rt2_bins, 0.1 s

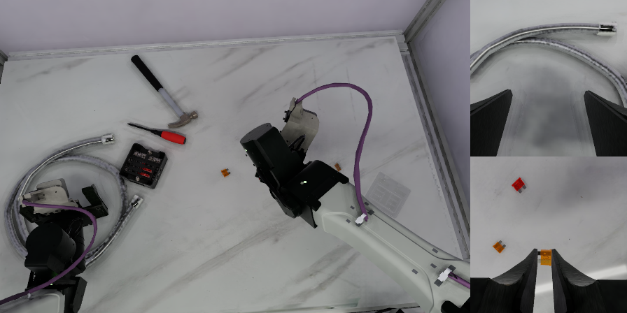R 365 -118 93, 64 -11 -76, -35 -92 -16, 17. L 346 329 46, 94 23 -26, 22 -97 -8, 84. Camera 142 -10 763, 34 -4 -94, -8 -100 1

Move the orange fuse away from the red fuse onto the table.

0 120 133 126 128 129 127 226 128 128 128 128 128 128 0
